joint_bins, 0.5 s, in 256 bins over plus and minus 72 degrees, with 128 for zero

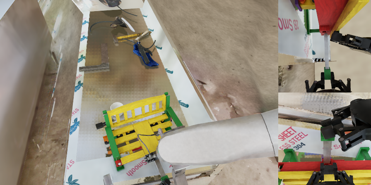R joints 136 18 -126 -115 4 -13 49, 368 -24 91, 33 7 -94, -22 98 0, 20. L joints -54 57 111 -133 -138 -30 -23, 280 -42 64, 54 -84 1, -1 0 100, 14. Camera 121 71 694, 68 -10 -73, -15 -99 0

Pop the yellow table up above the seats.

131 130 130 127 131 126 130 0 128 128 128 128 128 128 128 0
